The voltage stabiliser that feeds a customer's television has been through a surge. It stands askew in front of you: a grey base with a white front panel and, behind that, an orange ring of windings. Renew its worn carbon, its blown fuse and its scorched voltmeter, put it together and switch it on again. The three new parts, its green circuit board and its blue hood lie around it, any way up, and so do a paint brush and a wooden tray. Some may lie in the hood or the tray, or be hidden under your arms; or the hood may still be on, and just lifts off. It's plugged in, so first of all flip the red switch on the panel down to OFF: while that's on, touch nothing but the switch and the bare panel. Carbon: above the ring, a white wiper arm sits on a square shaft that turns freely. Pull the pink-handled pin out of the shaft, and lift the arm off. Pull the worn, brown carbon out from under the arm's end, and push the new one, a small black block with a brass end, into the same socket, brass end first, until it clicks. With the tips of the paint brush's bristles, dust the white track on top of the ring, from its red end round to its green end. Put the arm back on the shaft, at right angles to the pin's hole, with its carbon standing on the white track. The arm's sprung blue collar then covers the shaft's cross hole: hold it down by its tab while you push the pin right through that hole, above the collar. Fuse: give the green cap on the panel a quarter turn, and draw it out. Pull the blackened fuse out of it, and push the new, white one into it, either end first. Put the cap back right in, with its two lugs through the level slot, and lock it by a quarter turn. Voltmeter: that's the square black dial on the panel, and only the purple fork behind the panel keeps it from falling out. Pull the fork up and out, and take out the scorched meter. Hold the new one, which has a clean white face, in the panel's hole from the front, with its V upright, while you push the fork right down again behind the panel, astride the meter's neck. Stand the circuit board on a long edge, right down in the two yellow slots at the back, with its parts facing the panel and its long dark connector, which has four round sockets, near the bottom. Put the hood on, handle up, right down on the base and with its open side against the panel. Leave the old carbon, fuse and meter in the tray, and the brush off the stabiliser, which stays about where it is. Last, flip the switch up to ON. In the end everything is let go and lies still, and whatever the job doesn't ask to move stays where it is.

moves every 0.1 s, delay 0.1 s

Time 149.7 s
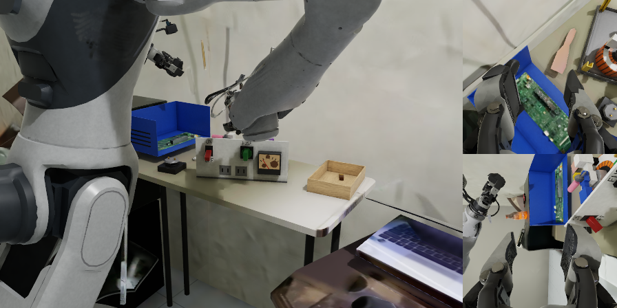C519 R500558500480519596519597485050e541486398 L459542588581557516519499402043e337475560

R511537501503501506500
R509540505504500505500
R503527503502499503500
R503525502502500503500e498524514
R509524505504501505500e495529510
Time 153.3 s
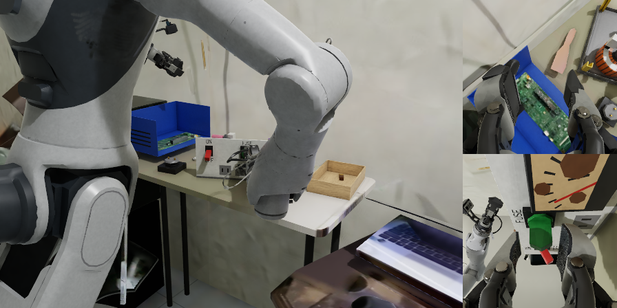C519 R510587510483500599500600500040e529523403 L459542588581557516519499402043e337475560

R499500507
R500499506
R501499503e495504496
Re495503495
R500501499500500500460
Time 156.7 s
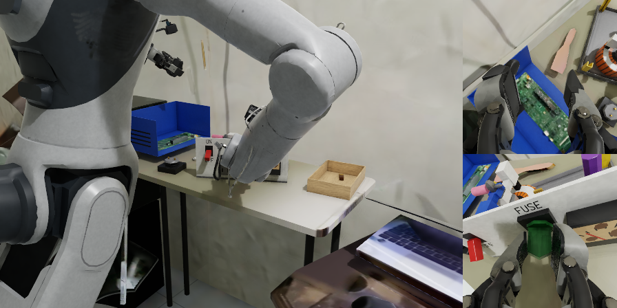C519 R510587512504529596593534486025e530517397 L459542588581557516519499402043e337475560

R502503499496501483490
R502503499496501483490
R502503499496501483490
R502503500496501483490
R502503500497500490490
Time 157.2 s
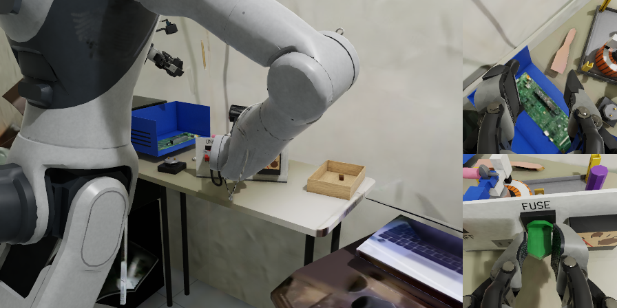C519 R510588512514531594599503484025e530518398 L459542588581557516519499402043e337475560

R502503500498500497490
R503503499
R503503499
R503503499
R503503499
R503503499
R502503499
R502503499
R502503499
R502503499
R502503499
R502503499
R501502498
R500500497
R500500496
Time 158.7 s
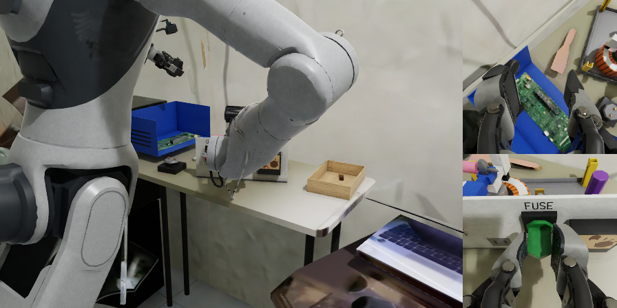C519 R510588512515531594599500484025e530518398 L459542588581557516519499402043e337475560

R500501494
R500501496
R500501498
hold
hold
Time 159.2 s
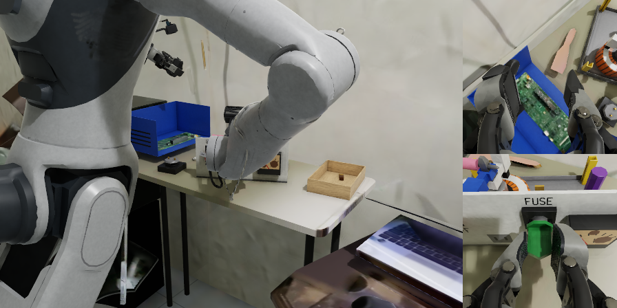C519 R510588511515532594599500484025e530517397 L459542588581557516519499402043e338476560

R499500494 L504507489502505500500
R498500490 L507514478504509500500
R498500489 L509520469505512500500
R499500490 L510521467506513500500
R499500492 L509520469505512500500
R497499490 L509520469504512500500
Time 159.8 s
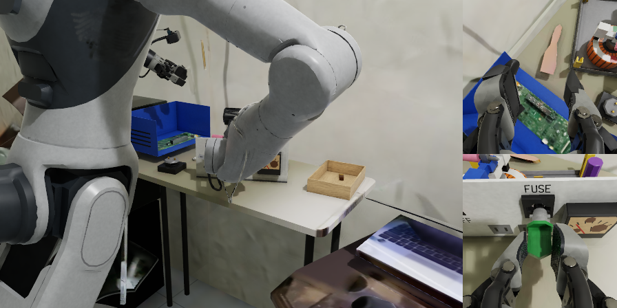C519 R509588506516532593599499484025e530515395 L463549575584555505500509400043e342477563

R496499487 L509521469505513500500
R497499486 L508520471505512500500
R498497487498498501490 L508520471505512500500
R499493488498496501490 L509521470506512500500
R501492490498496501490 L509520471505512500500
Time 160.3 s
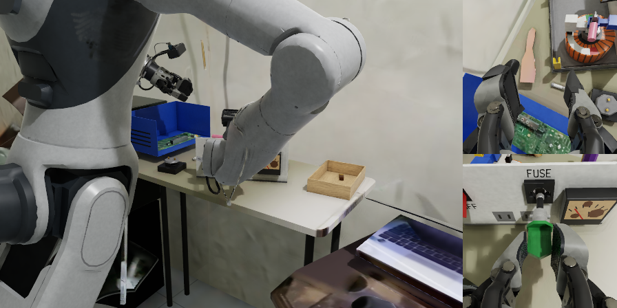C519 R508587500513534593599500486025e531510392 L468559561584554493479520404043e349481567

R503486493496493501490 L508520470505512500500
R504479495494490502490 L509520470506512500500
R508476497495490501490 L508520471505512500500
R509473498494488502490 L508518473505511500500
R508470497492486503490 L508519473505511500500
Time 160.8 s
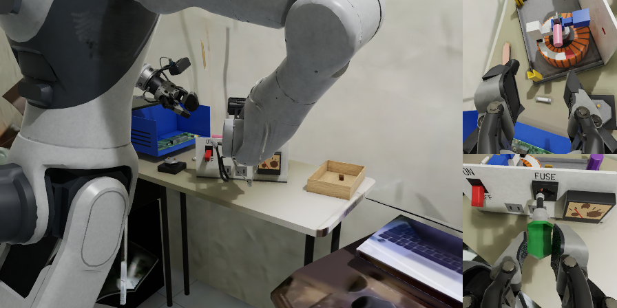C519 R508580496494545589600506503025e534496389 L472568547581555481460529413043e358485570

R508467502492485502490 L505512482503507500500
R504469506492485501490 L501505494
R497472514493485502490
R491475520493485502490
R484477527494484503490
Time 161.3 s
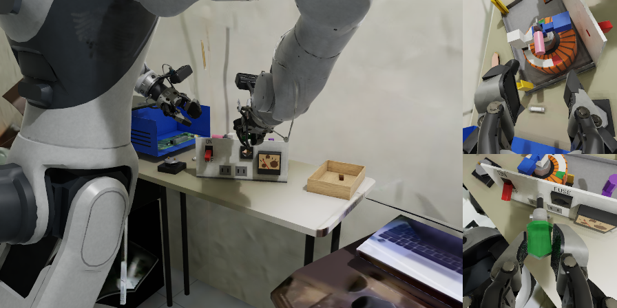C519 R507569498469559575595515528025e535486388 L473570542580555477455531417043e363486571

R479478532494485503490
R487484524497491502490
R485485525498490502490
R482488526494487503490
R485486526498490503490
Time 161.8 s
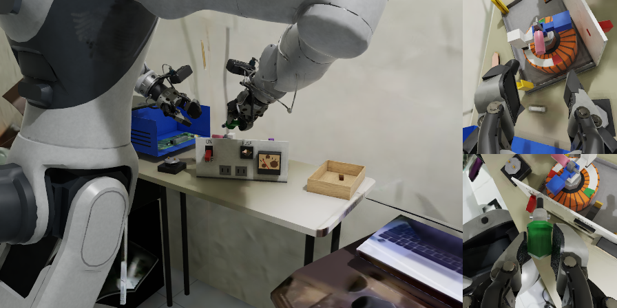C519 R498563508450565557585525545025e538497397 L473571543580555478455531417043e363486571

R487492529498491502490
R485500530494489502490e508526547
R483498533496490503490e507521548
R488504531498492502490
R491510528498493502490
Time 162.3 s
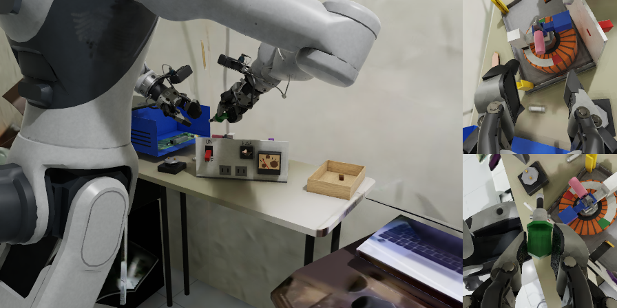C519 R492563520440567544577532556025e541509415 L473571543580555478455531417043e363486571

R492511524498495502490
R493508521499496501490
R495505515499497501490
R496504512499497501490
R497504510
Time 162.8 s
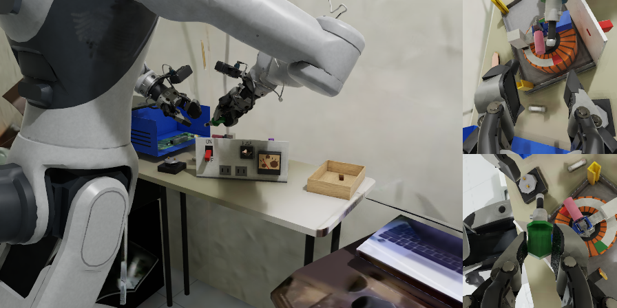C519 R490568528436567537572536559025e540514427 L473571543580555478455531417043e363486571

R497503510500498500490
R497502508
R498502508500498500490
R498503507
R498502508500499501490
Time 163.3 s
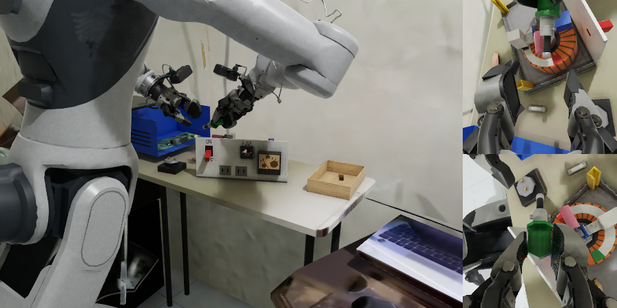C519 R489570531435568535570537561025e539516432 L473571543580555478455531417043e363486571

R498501506
R499500504
R499499502
R500499502
R500498502
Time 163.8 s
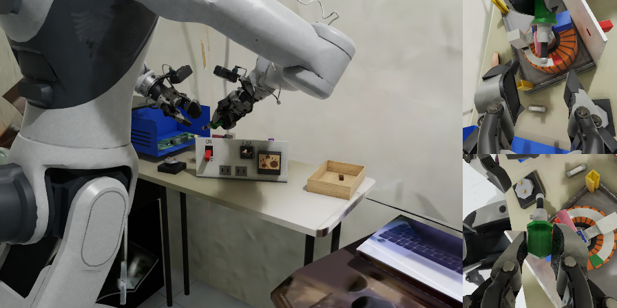C519 R488571533434567534570538561025e539517434 L473571543580555478455531417043e363487571

R499498501
R499498501
R499498501
R500498501
R500499501
R499499501
R499498501
R500498501
R500498501
R500499501 L506503498500502502487
R500499501 L511505496501503503487
R499498501 L511503497501502502491
R500498501 L509503498
R500498501 L508505499501501501500
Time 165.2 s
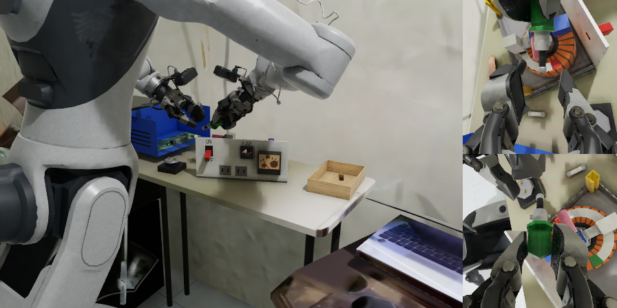C519 R488571533434567534570538561025e539517434 L477572541578558476452531418031e367487572

R500499501 L507505498
R500499501 L504502499
R500498501 L504502500
R500498501 L505503500
R500499501 L506504499
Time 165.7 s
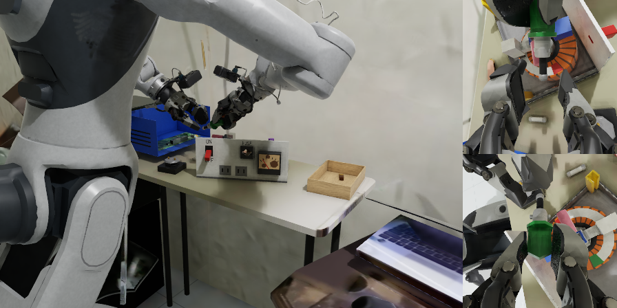C519 R488571533434567534570538561025e539517434 L480574541577558475451531419031e371488573

R500499501 L505504499
R500498501 L503502500
R500498501
R500499501 L500500501500500501469
R500499501 L500500500500500501469
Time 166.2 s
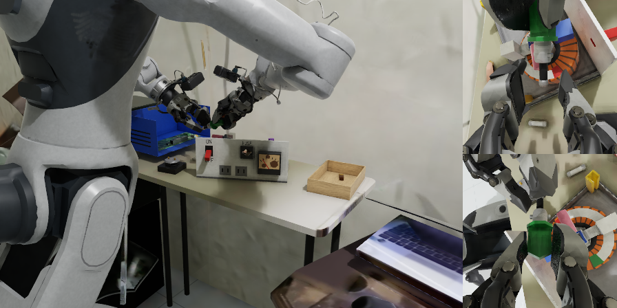C519 R488571533434567534570538561025e539517434 L481575540577559475451531419019e372489573

R500498501 L500499500500500500481
R500498501 L501499500500500500493
R500499501 L501499500500500500493
R500499501 L501499500500500500493
R499498501
R499498501
R500498501
R499498501
R499498501
R499498501
R499498501
R499498501
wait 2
L497501502
L495502504
L493504506
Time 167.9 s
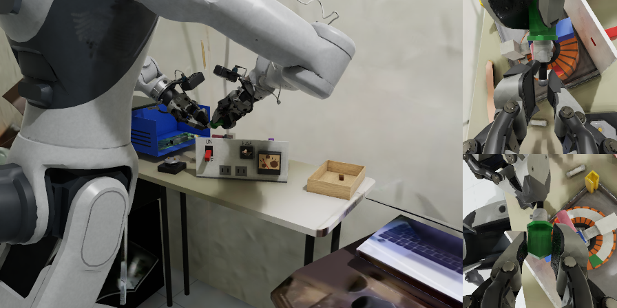C519 R488571533434567534570537561025e539516434 L480575540577559475450531419007e372489573

L491506508
L492506507
R502501500 L492507507
R502501500 L492507507
L492507507
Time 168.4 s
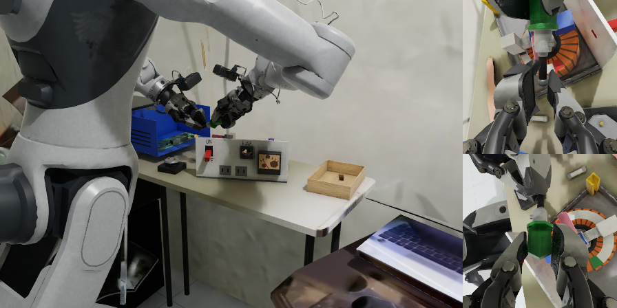C519 R488570533434567534570537561025e539517434 L478576543577558475451531419007e370489572

L492506504
L491506504
L493506503
L495505501
L497504500
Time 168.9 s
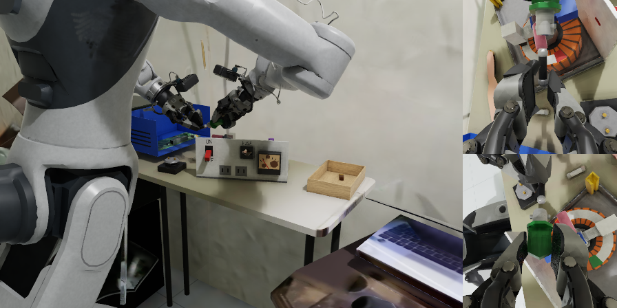C519 R488571533434567534570537561025e539516434 L476577545577559476451531419007e369489572

L497503499
L497503499
L497503499
L497503499
L497503499
L497503500
L498502500
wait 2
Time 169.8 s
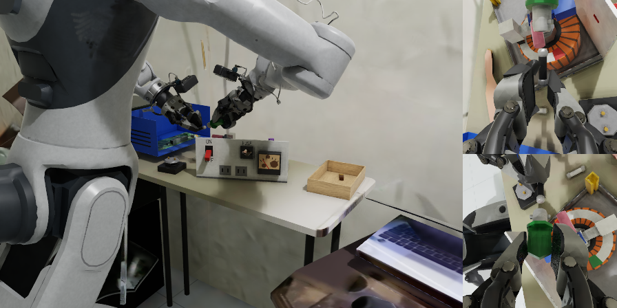C519 R488571533434567534570537561025e539516434 L476578545577559475451531419007e370488572

hold
L496505503499501507493
L493509507498501515493
L495508511499501517493
L496507511499502517493
L494512511498502517493
L494516512499501517493
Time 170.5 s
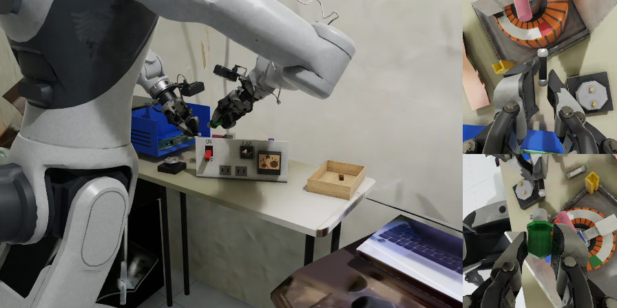C519 R488571533434567534570537561025e539516434 L470584548555578470442510419007e375486573

L492525510500501513493
L492529508500501509493
L490528505499501507493
L495524503499500504493
L499521502
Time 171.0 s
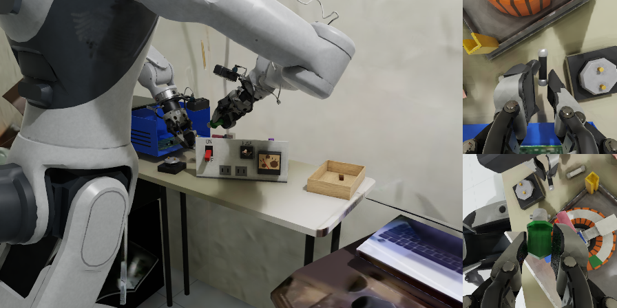C519 R488571533434567534570537561025e539516434 L467596551541586469440500420007e383488573

L499519500
L499515500e510504499
L500508500e508501499
L500506501
L502506502
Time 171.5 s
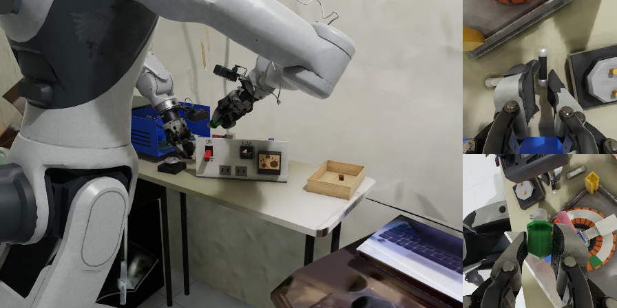C519 R488571533434567534570537561025e539516434 L466603551541586468440499420007e386491573

L501508500
L501507500
L501507500
L501507500
L501505500
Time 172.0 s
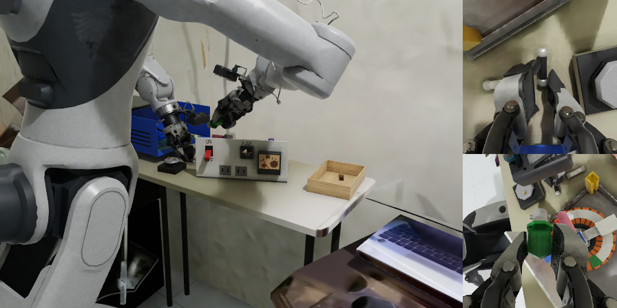C519 R488571533434567534570537561025e539516434 L466606551541586468440499420007e388493572

L501502500
hold
L501501500500500500517
L501501500500500500517
L501500500500500500514
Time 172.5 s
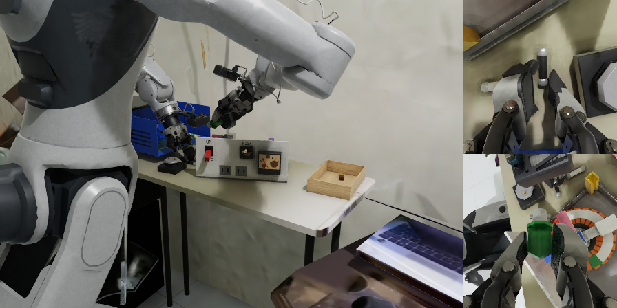C519 R488571533434567534570537561025e539516434 L466607551541586468440499420020e388494572

hold
hold
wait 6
L498489503
L497478505500498500500
L502476505500490500527
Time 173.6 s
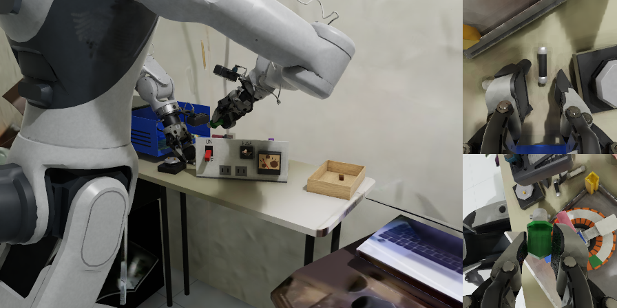C519 R488571533434567534570537561025e539516434 L465603552540586469441499419023e386492572

L507480503500484500527
L508484500499482500518
L508486501499481500500
L507488501499481500500
L507490499499481500500
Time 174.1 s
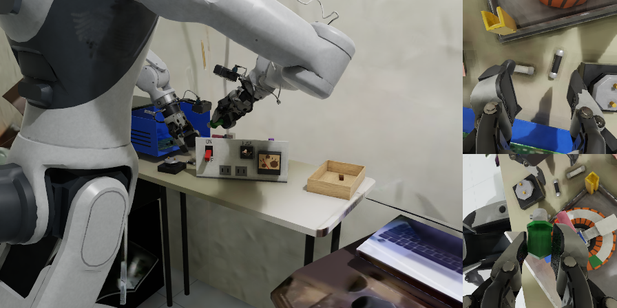C519 R488571533434567534570537561025e539516434 L468596555547587485471499404050e381489573

L506492499499482500500e499499500
L505492498498482500500e500499500
L504494499499482500500
L503495498499482500500
L501497496499481501500
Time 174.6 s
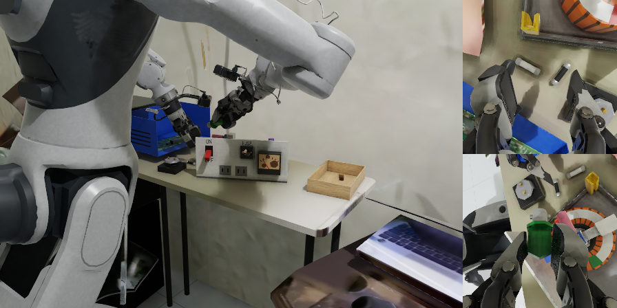C519 R488571533434567534570537561025e539516434 L470593556549587502506499400050e380491573

L501498496499481501500
L501499495499482500500
L500500496499482499500
L499500495498482499500
L499501495498482500500
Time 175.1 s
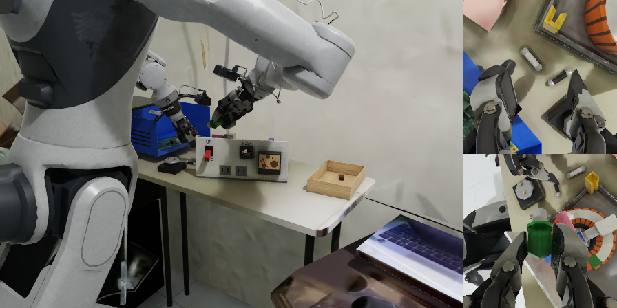C519 R488571533434567534570537561025e539516434 L469594557544588518540499409050e381496572

L500501496499481500500e507514495
L501500496499481500500e508516494
L501500496499482500500
L501501496499482499500
L499500501502481501500
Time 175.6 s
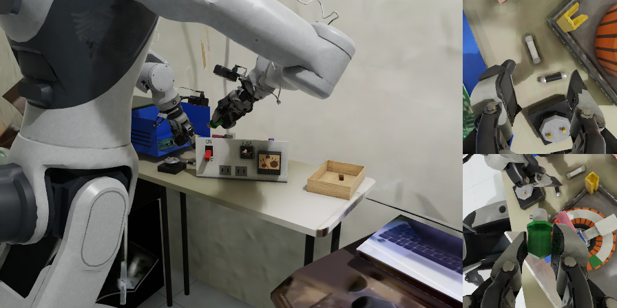C519 R488571533434567534570537561025e539516434 L468595554535589529569496428050e387499570

L498499505502480501500e541478499
L497499505502478501500e533488496
L498500504502478501500e523500494
L501500501501489500500
L503499499
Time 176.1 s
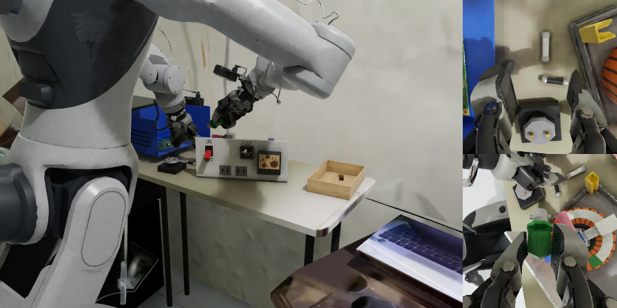C519 R488571533434567534570537561025e539516434 L467595555522589540588499452050e400494569

hold
hold
hold
L503508503501502502477
L504517505502504504477
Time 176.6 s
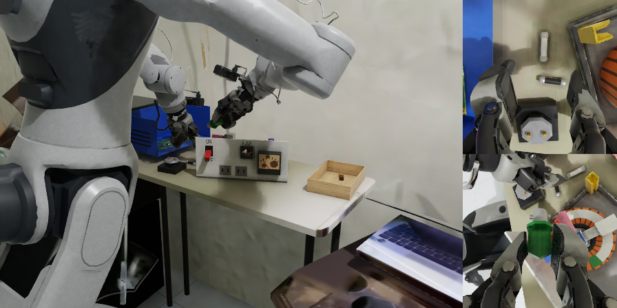C519 R488571533434567534570537561025e539516434 L468596555522589540587500451043e403494569

L503513504502503503485
L502511503e522489495
L502513503501501501500e525486494
L502510507503502502500
L501506504
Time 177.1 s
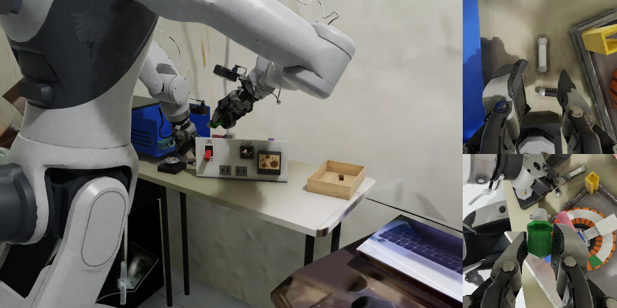C519 R488571533434567534570537561025e539516434 L469603557520589541586505449028e411491566

L501506502e514491495
L501507501e517489494
L501503504
L501503503
L501505502
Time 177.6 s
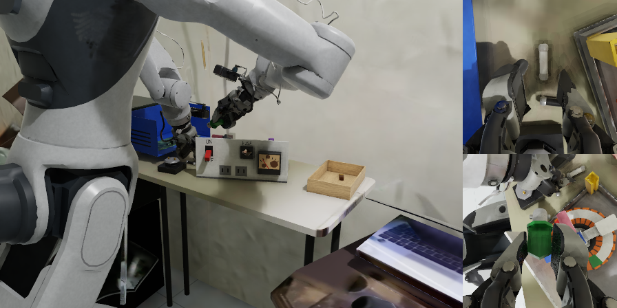C519 R488571533434567534570537561025e539516434 L469605558520589541586505449028e416489564

L501506501e513493494
L500506501e515492493
L501502503
L500501502
L500500500500500500472
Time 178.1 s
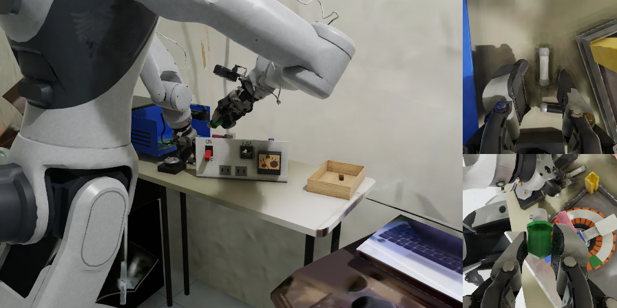C519 R488571533434567534570537561025e539516434 L469607559520589541586505449028e419488562

L500500500500500500472
L500500500500500500484
L500500499500500500493
L500500499500500500493
L501500500500501499493
hold
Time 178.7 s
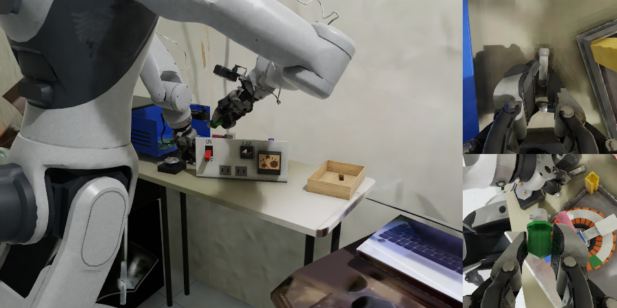C519 R488571533434567534570537561025e539516434 L470607559520589541585504448007e419487562

hold
hold
hold
L500488499
L501475498
L504468498503506498493
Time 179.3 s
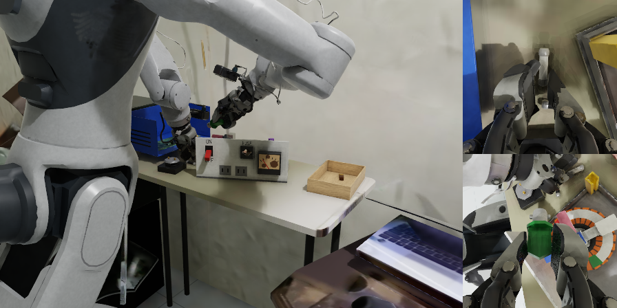C519 R488571533434567534570537561025e539516434 L469603558520589541585504448008e419484563

L504468497505512497493e505466499
L500475495506516497493e508468496
L501480497507519496493
L500484496507519496493
L499485496507518496493
